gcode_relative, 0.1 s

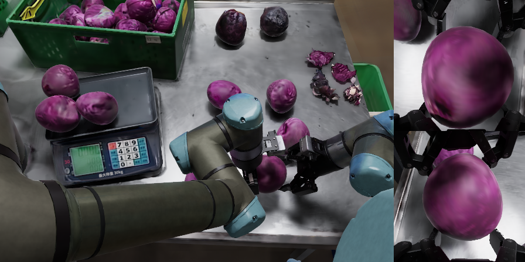R 369 -174 82, 1 58 -81, 100 -2 0, 70. L 362 -84 88, 2 -16 -99, -99 -15 0, 81. Camera -6 15 859, 55 6 -83, 6 -100 -3

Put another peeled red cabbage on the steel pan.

T1 G91 G1 X2.5 Y5.3 Z2.0 A0.0 B0.0 C0.0 S69.6
T2 G91 G1 X2.6 Y5.0 Z2.3 A0.0 B0.0 C0.0 S80.1
